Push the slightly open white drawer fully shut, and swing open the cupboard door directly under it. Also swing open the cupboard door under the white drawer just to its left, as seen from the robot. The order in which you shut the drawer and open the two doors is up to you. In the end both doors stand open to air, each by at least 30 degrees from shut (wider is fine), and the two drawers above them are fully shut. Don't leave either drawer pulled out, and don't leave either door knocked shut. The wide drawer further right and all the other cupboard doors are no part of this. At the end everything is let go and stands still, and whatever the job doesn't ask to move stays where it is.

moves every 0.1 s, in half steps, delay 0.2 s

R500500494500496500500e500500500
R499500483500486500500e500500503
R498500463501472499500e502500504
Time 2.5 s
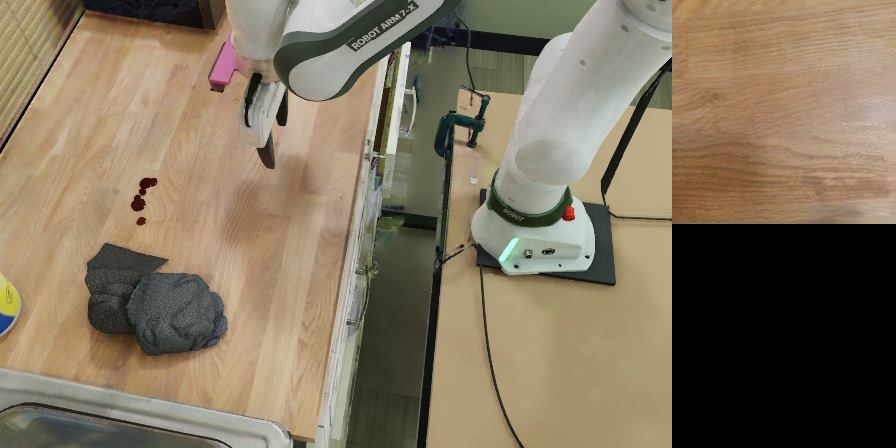C558 R474697414500600500520500598088e579582398

R500502441501454499500e500500508
R501502421503436497500e502500513
R505504405504420496500e501500517
R510504390505406494500e500500518
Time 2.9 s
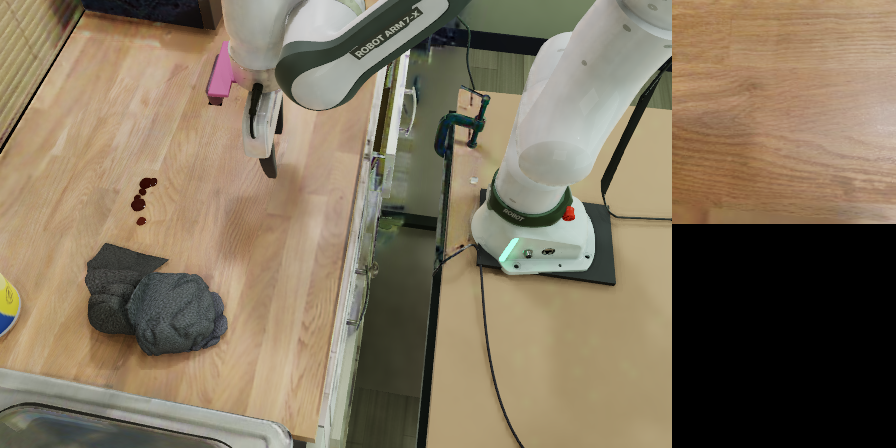C558 R473697408500600500505500600088e579582398

R518504379505394494500e497500521
R527504368507384493500e494500522
R535504362508374491500e493500520
R544504359510368492500e490500520
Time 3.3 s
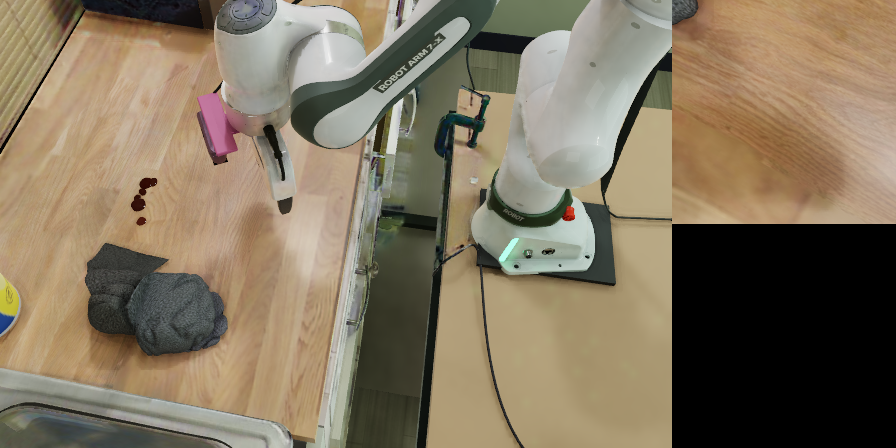C558 R475698389501600502457498590088e579582400

R552504358511364491500e485500519
R561504358511360491500e482500517
R569504363512358489500e479500514
R575504369514360491500e479500511
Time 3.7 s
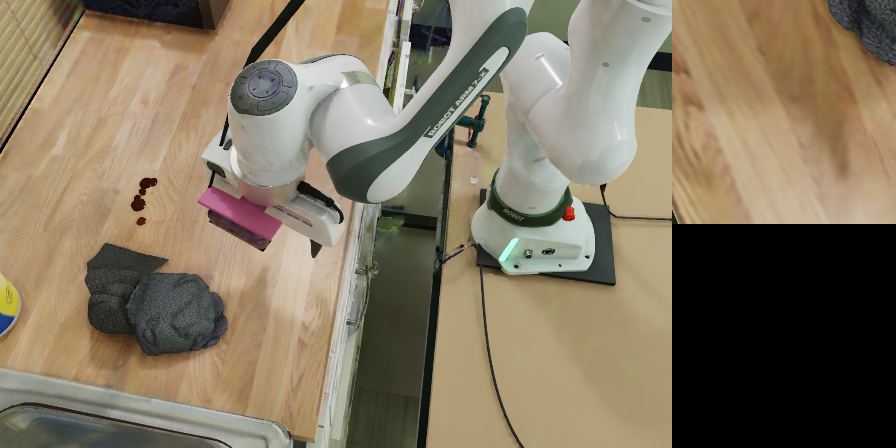C558 R482699365501600507409498542088e578582403

R578502377514362491500e478502507
R582502385515366492500e478502504
R581502395515372492500e479502500
R579502407517380493500e479502497
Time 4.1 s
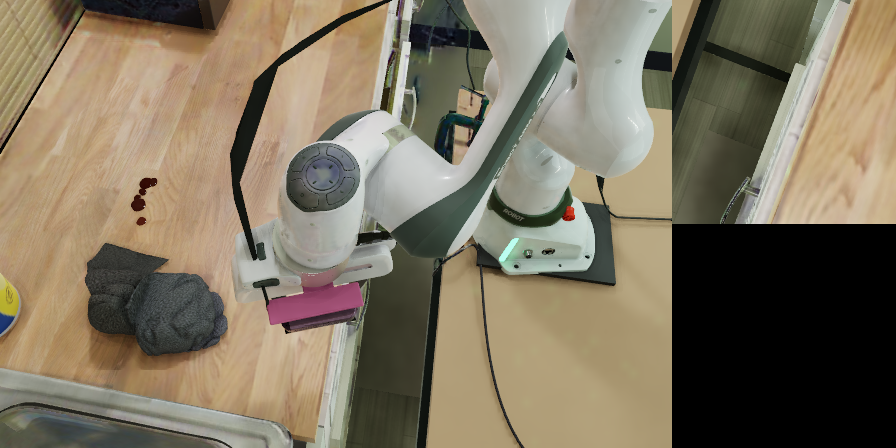C558 R494700343498599513405502469088e575582404

R576500418517390493500e480502495
R569500430517400496500e483502492
R559498440515412498500e485502492
R547496454513428498500e488502492
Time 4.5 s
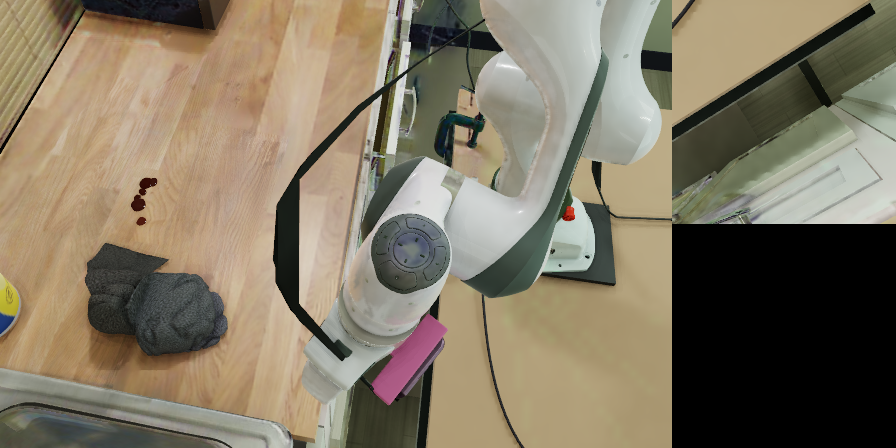C558 R509701327492598516441508419088e573582404

R532496467511444499500e490500493
R517494481508462500500e491500495
R502494491507478501500e493500496
R493494499506488503500
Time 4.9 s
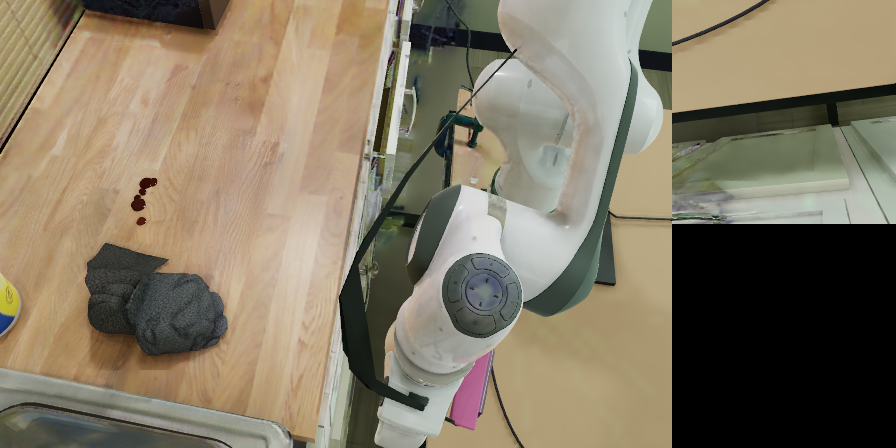C558 R518702319488598517474513404088e571582403

R487494502504494501500
R487494502
R490494502
R492492500
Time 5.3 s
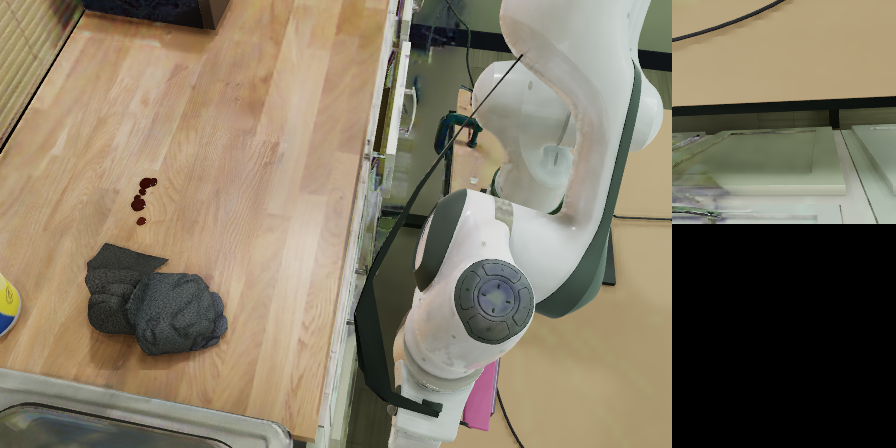C558 R519702318487598517480514403088e571582403

R493494499
R494496497
hold
hold
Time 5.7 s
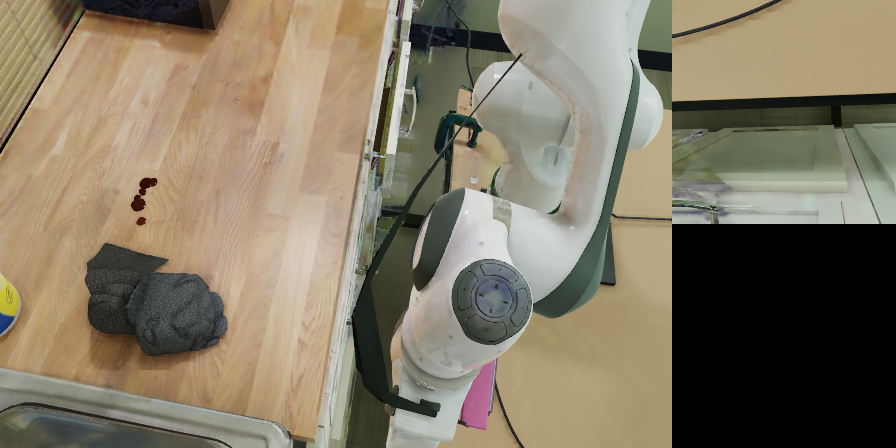C558 R518701319486597518481515403088e571582403

hold
hold
hold
hold
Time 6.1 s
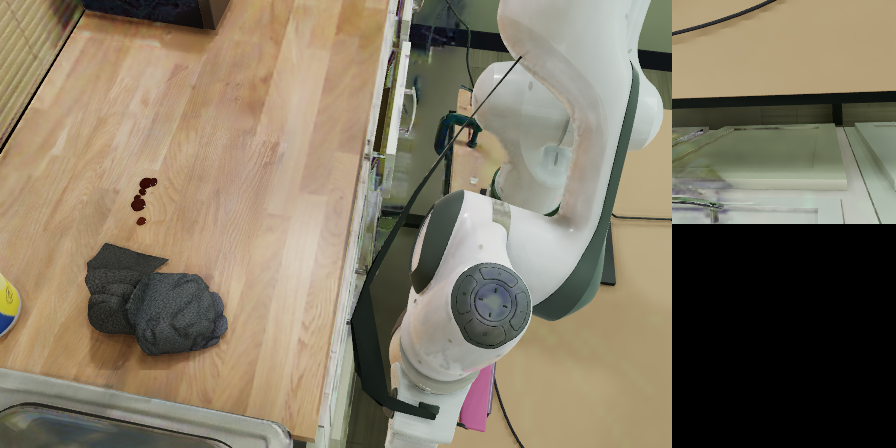C558 R518701318486597518481516403088e570582402

hold
R499528501501500501500
R496558502504500504500
R493586499504500504500
R497576497
R497584497503504506500
R497586497503504506500
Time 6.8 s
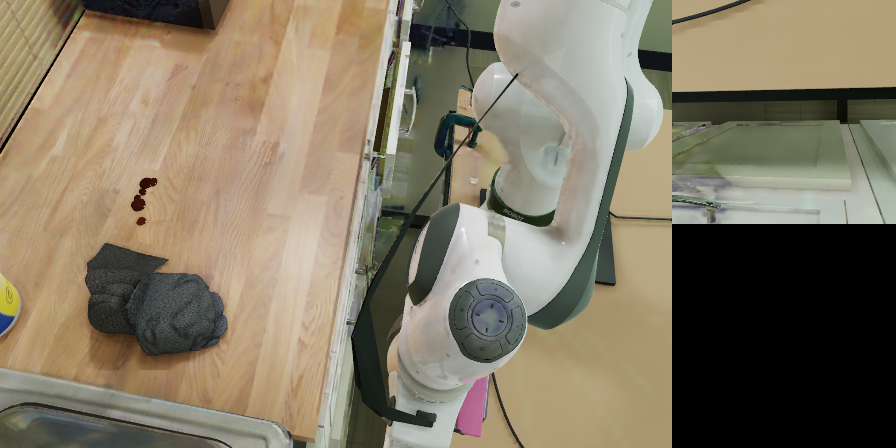C558 R517707319485597521483518403088e569582398

R494594497503504506500
R499572499
R494576500502504504500
R490580499502504507500
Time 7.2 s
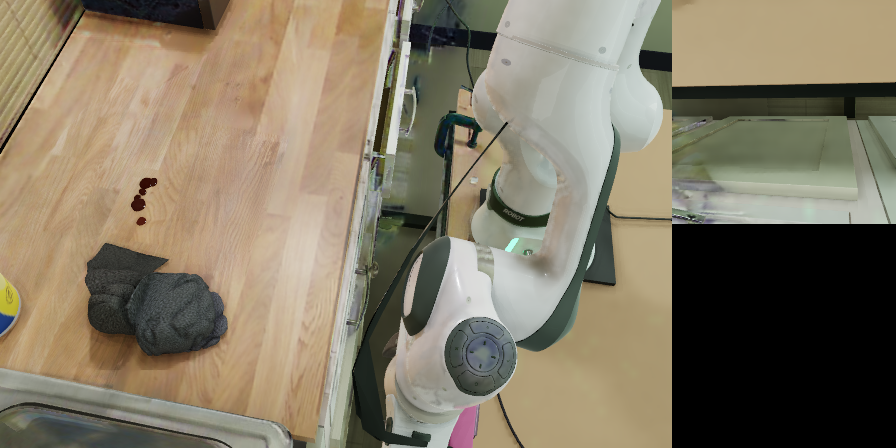C558 R516719318483596524483521404088e567584387

R486588498502504507500
R481596497503504508500
R479602497506502508500
R480590495505502507500
